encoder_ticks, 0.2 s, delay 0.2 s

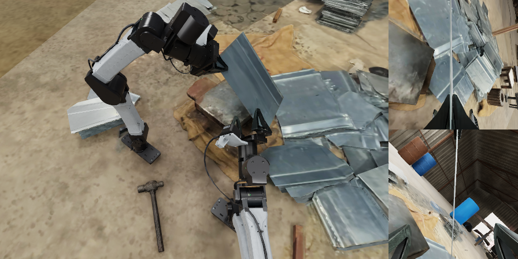R joints 39 17 19 16 3 -56, 191 -114 354, 76 56 31, 13 -61 78, 87. L joints -55 83 123 -75 -15 -73, 228 11 460, 66 -50 -56, 12 -67 74, 2. Camera -238 -241 886, 45 35 -82, 62 -79 0
2495,2240,2262,2231,2079,1413,87,1419,2996,3442,1200,1875,1217,2

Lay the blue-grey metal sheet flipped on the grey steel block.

2474,2238,2271,2219,2047,1423,90,1427,2939,3437,1217,1820,1195,0
